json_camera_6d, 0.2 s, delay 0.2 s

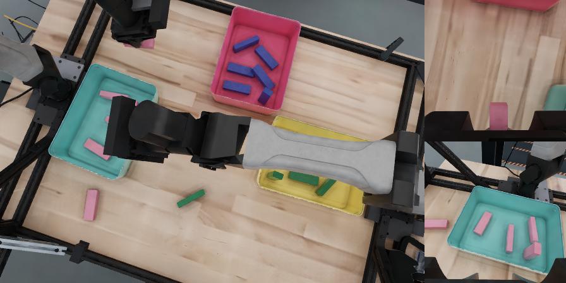R -146 -8 584, -77 -5 63, 13 -99 9, 45. L -189 -252 675, 32 19 93, -10 98 -17, 20. Camera 710, 0 -17 -99
{"right": {"position": [-0.146, -0.008, 0.584], "rotation": [-0.619, -0.154, -0.770, 0.133, -0.987, 0.090], "gripper": 0.045}, "left": {"position": [-0.189, -0.252, 0.675], "rotation": [0.944, 0.040, -0.328, -0.101, 0.980, -0.171], "gripper": 0.020}}

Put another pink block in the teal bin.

{"right": {"position": [-0.098, 0.056, 0.561], "rotation": [-0.743, 0.072, -0.665, -0.135, -0.990, 0.043], "gripper": 0.045}, "left": {"position": [-0.213, -0.192, 0.645], "rotation": [0.957, 0.009, -0.289, -0.062, 0.983, -0.175], "gripper": 0.010}}
